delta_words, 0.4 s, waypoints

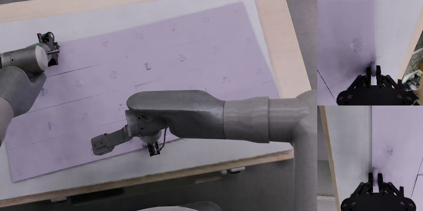R -20 1110 233, 1 100 1, -26 -1 97, 9. L -295 1104 506, 2 85 52, -21 -51 83, 9. Camera 1126, 0 96 29, 100 0 0

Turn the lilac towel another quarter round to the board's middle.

R left 13 down 1 near 6 tipnear 1 cw 4 tipleft 1 close 9 L right 4 up 2 away 14 tipaway 2 cw 3 close 9
